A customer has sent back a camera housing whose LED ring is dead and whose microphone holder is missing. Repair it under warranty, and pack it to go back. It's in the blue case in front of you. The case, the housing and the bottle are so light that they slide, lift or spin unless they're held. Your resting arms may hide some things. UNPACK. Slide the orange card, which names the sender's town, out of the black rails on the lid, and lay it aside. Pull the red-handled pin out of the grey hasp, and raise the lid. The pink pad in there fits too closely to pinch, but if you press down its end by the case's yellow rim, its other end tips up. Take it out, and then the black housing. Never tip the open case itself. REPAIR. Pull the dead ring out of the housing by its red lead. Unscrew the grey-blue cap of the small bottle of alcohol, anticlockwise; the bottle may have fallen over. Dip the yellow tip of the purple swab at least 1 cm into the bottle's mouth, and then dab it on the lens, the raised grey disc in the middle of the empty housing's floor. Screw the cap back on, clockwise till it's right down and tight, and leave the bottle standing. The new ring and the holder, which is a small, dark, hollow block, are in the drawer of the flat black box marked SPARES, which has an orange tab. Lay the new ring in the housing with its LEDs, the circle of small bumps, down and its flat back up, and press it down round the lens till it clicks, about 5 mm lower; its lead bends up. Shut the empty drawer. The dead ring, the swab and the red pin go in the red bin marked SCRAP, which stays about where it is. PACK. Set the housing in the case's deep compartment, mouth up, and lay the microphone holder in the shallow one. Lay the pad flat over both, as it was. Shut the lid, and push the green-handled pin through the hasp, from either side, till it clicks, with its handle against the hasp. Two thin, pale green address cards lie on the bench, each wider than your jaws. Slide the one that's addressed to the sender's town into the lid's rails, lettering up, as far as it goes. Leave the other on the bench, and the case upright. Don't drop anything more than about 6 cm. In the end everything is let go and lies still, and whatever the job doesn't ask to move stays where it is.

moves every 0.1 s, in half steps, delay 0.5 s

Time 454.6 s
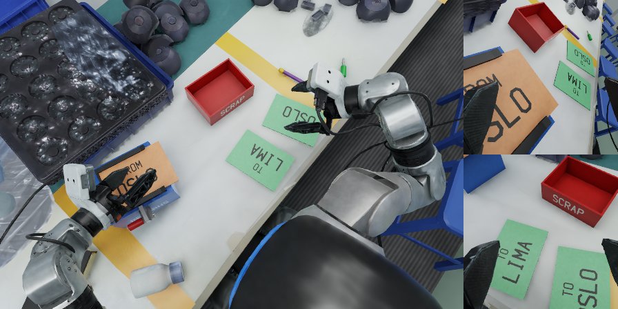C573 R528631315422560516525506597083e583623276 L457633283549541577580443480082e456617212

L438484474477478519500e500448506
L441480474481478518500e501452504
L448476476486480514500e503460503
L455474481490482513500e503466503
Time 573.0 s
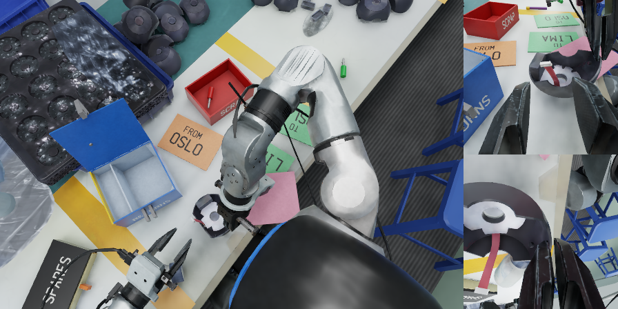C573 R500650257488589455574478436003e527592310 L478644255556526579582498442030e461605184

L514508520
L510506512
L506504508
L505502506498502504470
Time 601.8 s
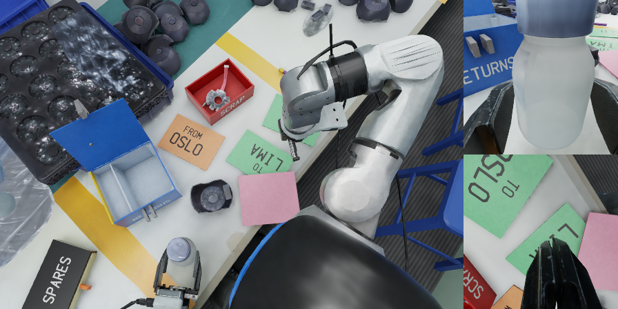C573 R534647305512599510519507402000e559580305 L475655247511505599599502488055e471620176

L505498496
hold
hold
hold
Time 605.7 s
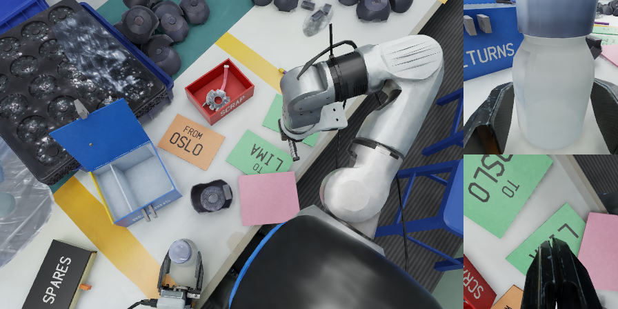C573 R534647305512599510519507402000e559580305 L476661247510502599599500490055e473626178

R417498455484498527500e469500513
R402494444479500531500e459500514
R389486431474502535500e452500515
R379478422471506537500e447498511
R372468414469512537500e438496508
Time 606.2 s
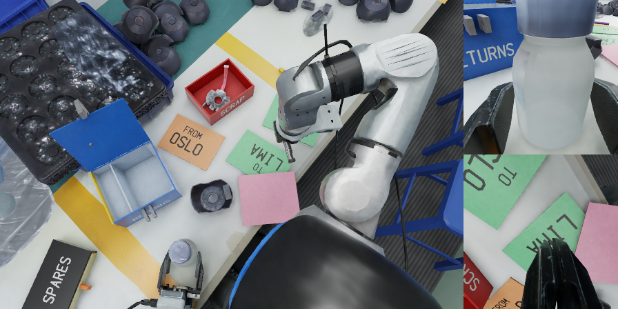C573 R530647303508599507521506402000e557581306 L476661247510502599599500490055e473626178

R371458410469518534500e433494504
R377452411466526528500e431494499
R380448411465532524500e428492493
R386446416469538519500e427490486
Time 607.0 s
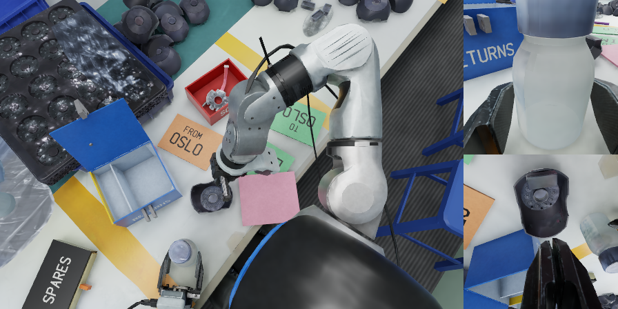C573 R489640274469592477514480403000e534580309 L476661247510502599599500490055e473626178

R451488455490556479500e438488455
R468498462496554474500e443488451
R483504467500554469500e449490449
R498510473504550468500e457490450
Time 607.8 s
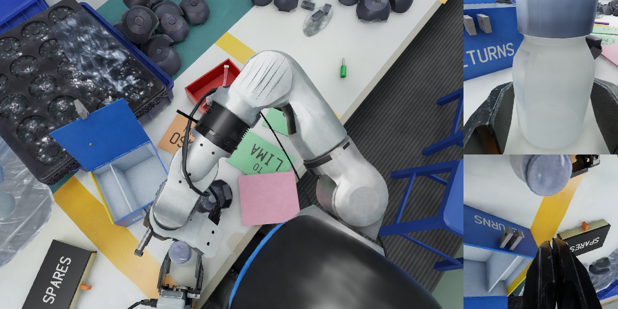C573 R468635251469593481458468415000e509578295 L476661247510502599599500490055e473626178

R523506493510528478500e487496469
R517502496510520484500e491496477
R509498498506512492500e494496484
R502494499503508497500e499494493
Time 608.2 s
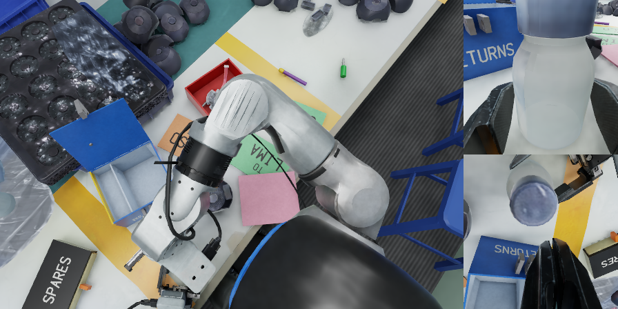C573 R472639247487599493434486426000e503577287 L476661247510502599599500490055e473626178

R497492500
R496492498
R494492500
R494492500
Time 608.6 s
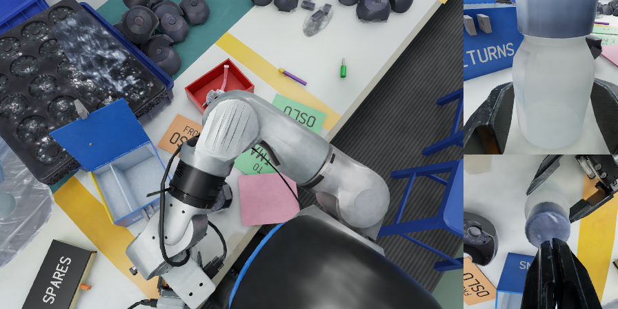C573 R477641246498600499425498434000e500577282 L476661247510502599599500490055e473626178

R494492500
R494492500
R496494498
R497496497
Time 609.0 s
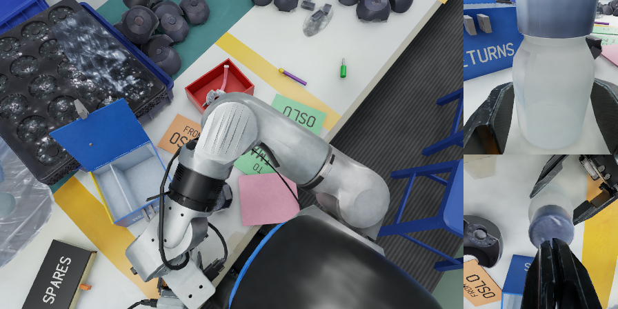C573 R477641246500600500423500436000e500577282 L476661247510502599599500490055e473626178

hold
hold
hold
R500500500500498500540
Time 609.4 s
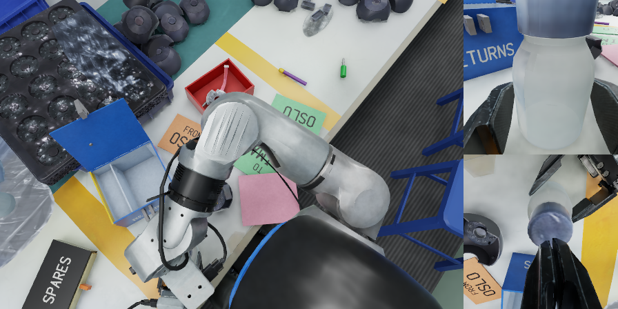C573 R477641246499600501423500436000e500577282 L476661247510502599599500490055e473626178

R500500500500498500540
R500500500500500500540
R500500500500500500525
R500500500500500500511
hold
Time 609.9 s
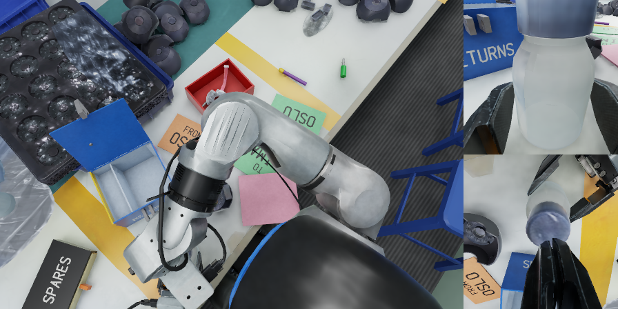C573 R476640246499600500423499436011e500576281 L476661247510502599599500490055e473626178

hold
hold
hold
R500512500
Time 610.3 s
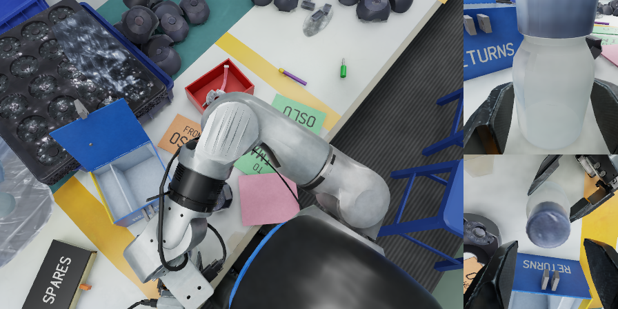C573 R476640246499600500423499436055e500577281 L476661247510502599599500490055e473626178

R500524500
R501534502
R501536504
R501534504
R501524502
R501516502
R501510502502500499475
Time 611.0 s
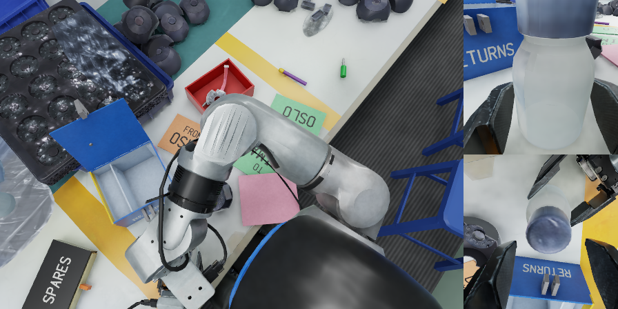C573 R477643245500600500423500436055e499578281 L476661247510502599599500490055e473626178

R500508503502500499475
R500506503502500499486
R500504503502500499488
R500504503502500499488
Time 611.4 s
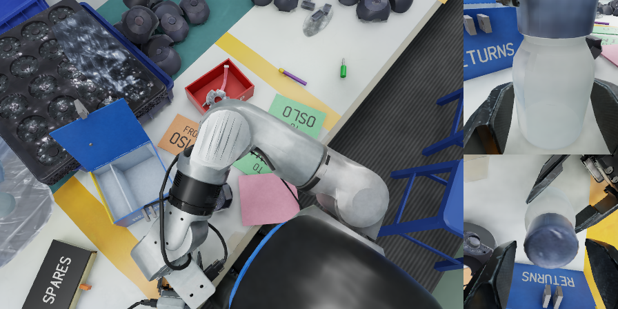C573 R477647245500600500423500436055e498580281 L476661247510502599599500490055e473626178

R501506504500502500488
R501504504500456500490
R501504502500412500490
R501504502503382500490
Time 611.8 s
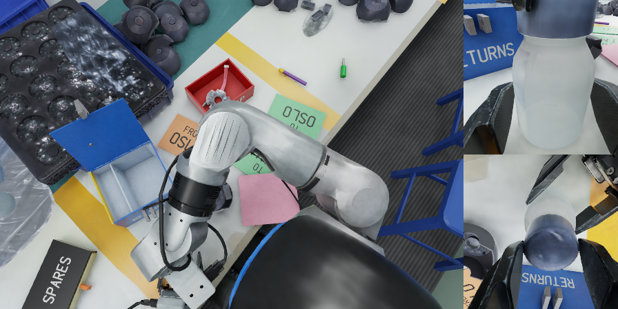C573 R477647245500600500423500436042e498580281 L476661247510502599599500490055e473626178

R503504503503374500490
R503504503502372499490
R503504503502372499490
R503502503503374497490
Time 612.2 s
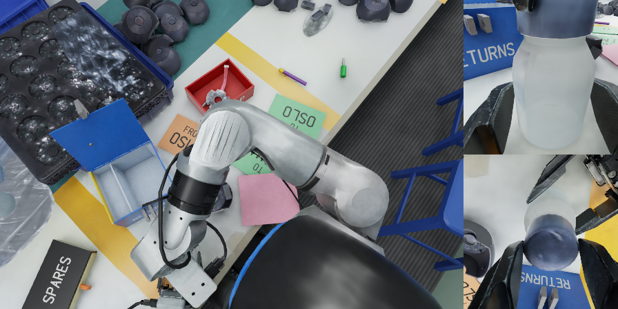C573 R477647246500600499438500421042e498581281 L476661247510502599600500490055e473626178

R502502506503376497490
R502490506502420496490
R502478506502464499490
R504468505502492499490
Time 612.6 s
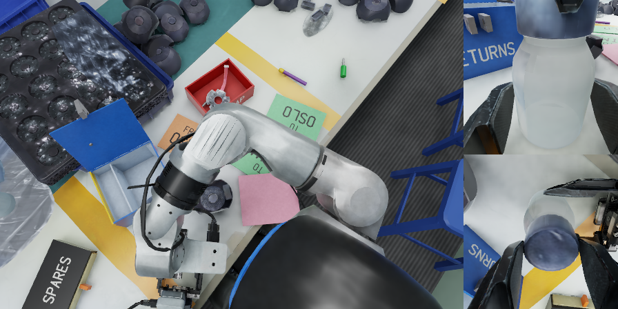C573 R477647246499600499511499401042e497584280 L476661247510503599600500490055e473626178

R503462503
R503462503
R503464503
R501468502
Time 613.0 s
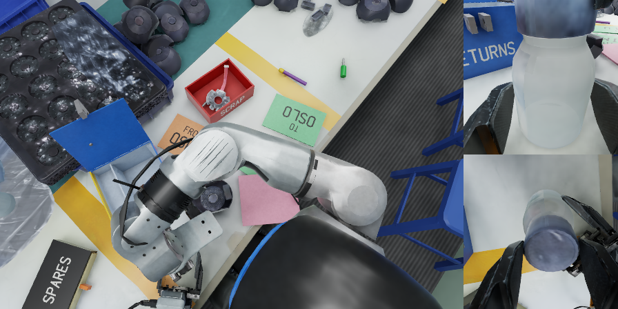C573 R476647246500600499559499419042e495587276 L476661247510503599600500490055e473626178

R504480499e508474494
R504490499e505482496
hold
hold
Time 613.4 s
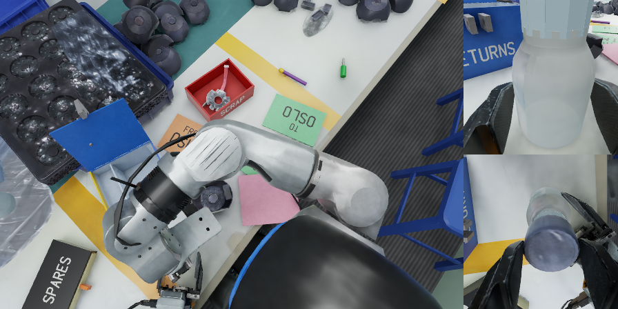C573 R476641246500600500560500420042e496583275 L476661247510503599599500490055e473626178

hold
hold
hold
hold
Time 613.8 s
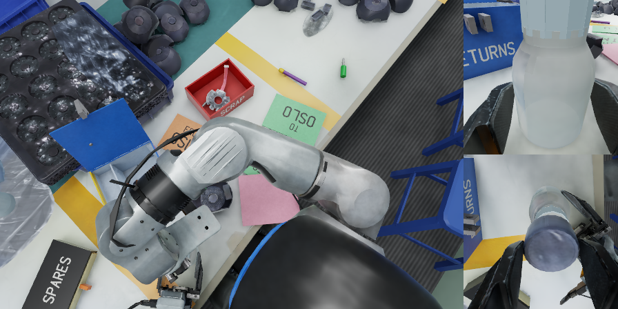C573 R476638247500600500560500420042e497579275 L476661247510503599599500490055e473626178

hold
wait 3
R497500505498502501490e502500506
R490498519497510503490e504500517
R480500538495522504490e509504532
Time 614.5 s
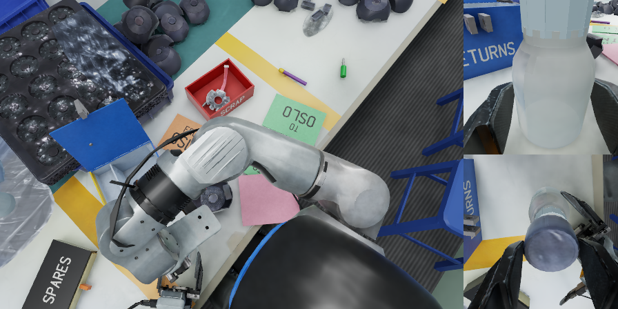C573 R476638247500600500560500420042e497579275 L476661247510503599599500490055e473626178

R474502559493534504490e515508548
R471504583490546503490e521512561
R473508607488556505490e531514573
R481516626490564503490e540518578
R497522642491568502490e550522578
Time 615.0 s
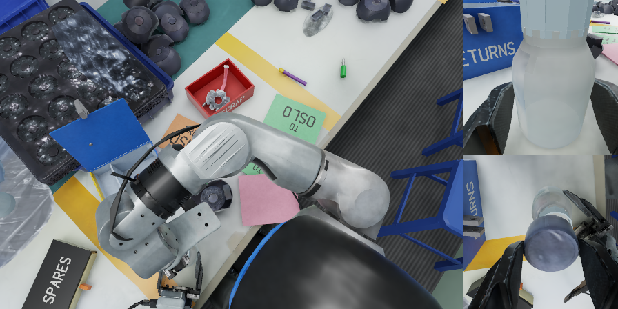C573 R475637249499600498557499418042e498579277 L476661247510503599599500490055e473626178

R516528655493572501490e561524574
R539534664496574498490e571522571
R563540664499576496490e577522560
R585540659500574494490e582520551
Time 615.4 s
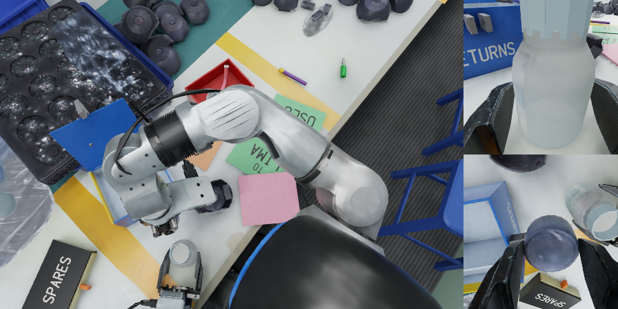C573 R471638268496600492525493403042e504581290 L476661247510503599599500490055e473626178

R603538646504572492490e583518539
R614536628505566490490e580514529
R619530609507560489490e574510519
R617524592507552489490e564506511
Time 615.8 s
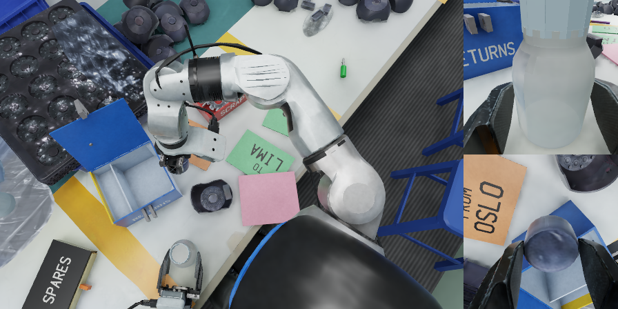C573 R476643294492599490483489402042e514585302 L476661247510503599599500490055e473626178

R604518569507542489490e552504506
R584514549505530490490e539502503
R554510530505518493490e524502501
R526506515503508495490e510502499
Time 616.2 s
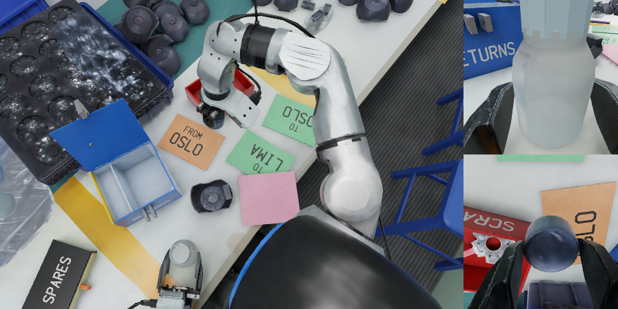C573 R498650322495600496436493423042e531588310 L476661247510503599599500490055e473626178

R511504507
R506504500
R504504499
R503504500
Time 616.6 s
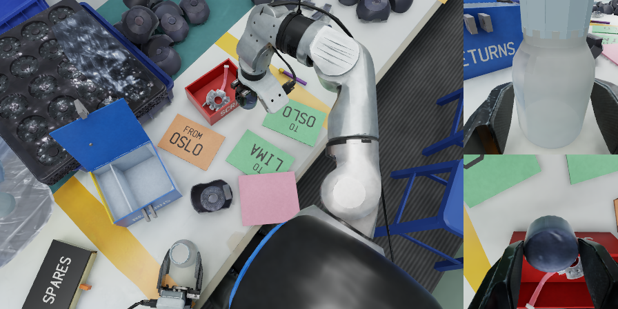C573 R512652331498600499422498437042e540588311 L476661247510503599599500490055e473626178

R503504500
hold
hold
hold
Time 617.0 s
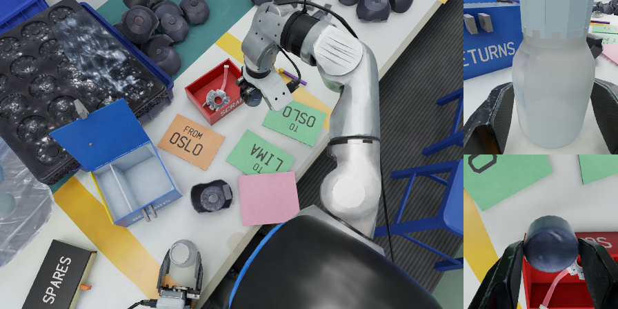C573 R514653333500600500421500439042e541588311 L476661247510503599599500490055e473626178

R500512500
R500524500
R498532501
R497532503
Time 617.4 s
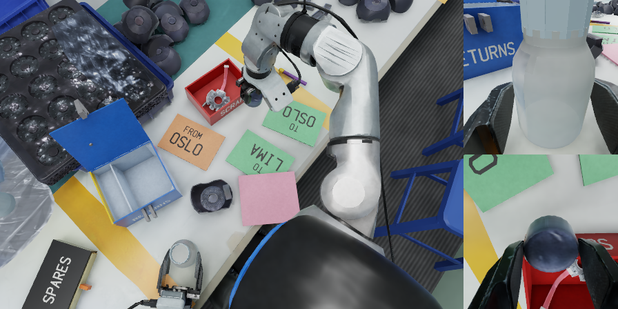C573 R514653333500600500420500440042e541589311 L476661247510503599599500490055e473626178

R497528503
R497528503
R497530503
R497532503
R500532506
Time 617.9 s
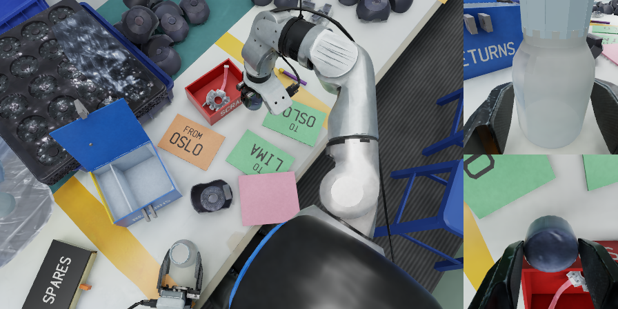C573 R515657332501600499420500440042e540591312 L476661247510503599599500490055e473626178

R500524506
R500514506
R500508506
R501504504503502500515
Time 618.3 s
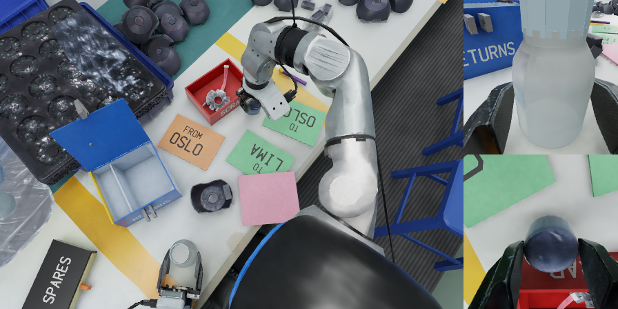C573 R515664332500600499421500439042e539594312 L476661247510503599599500490055e473626178

R503502503503502500515
R501502502500500500510
hold
hold
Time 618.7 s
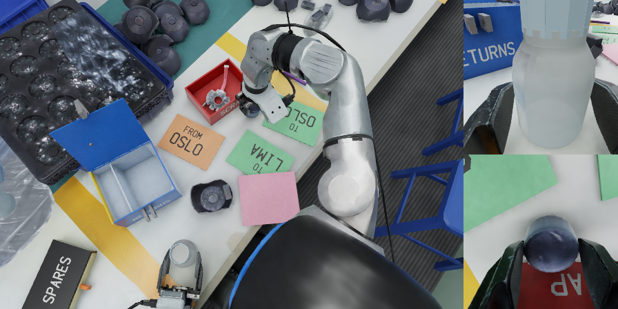C573 R514667332500600499421499439042e538596312 L476661247510503599599500490055e473626178

hold
R503486500
R503476500
R500468497
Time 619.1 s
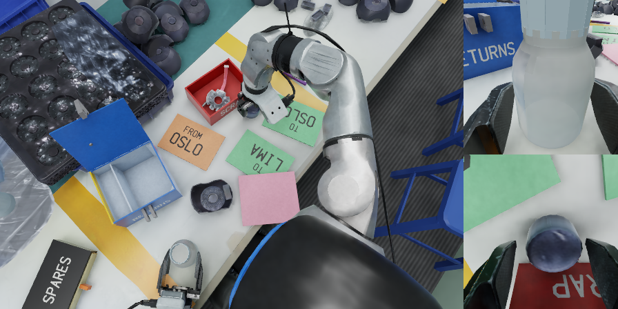C573 R514668332500600500421500439055e538596312 L476661247510503599599500490055e473626178

R498468494
R498466494
R499466496498500501479
R499468496498500501479
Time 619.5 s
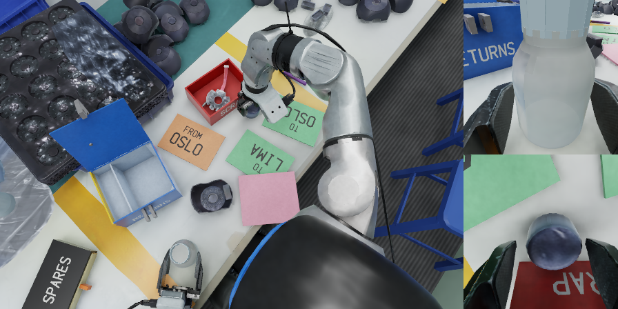C573 R514666333500600500420500439055e538595312 L476661247510503599599500490055e473626178

R502470499498500501489
R506470500
R510470502
R511468507
